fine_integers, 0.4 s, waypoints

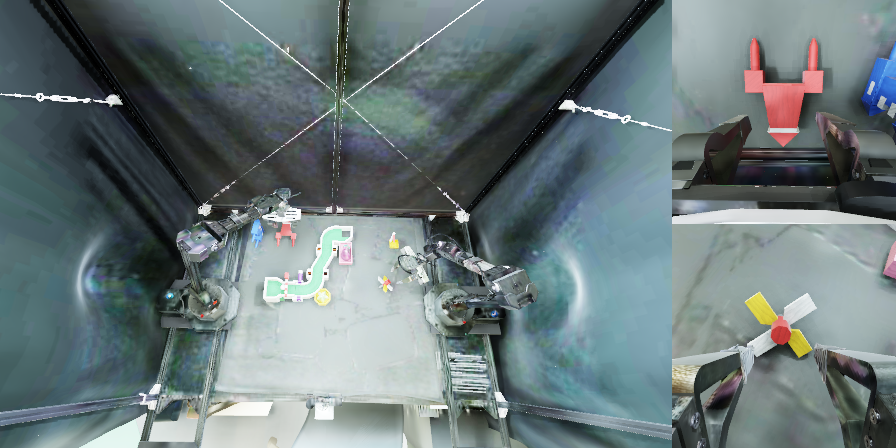R 116 -254 69, -28 65 -71, 90 43 4, 43. L 329 209 75, 6 -1 -100, 0 100 -1, 63. Camera -234 9 1226, 45 -1 -90, 2 -100 2
11566,-25436,6852,-12810,-20714,-5850,4251,32945,20947,7536,55,30769,-148,6341

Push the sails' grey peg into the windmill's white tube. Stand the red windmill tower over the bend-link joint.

10606,-24886,5823,-12981,-20169,-5369,4357,32596,20908,6306,-27,30789,-182,6370
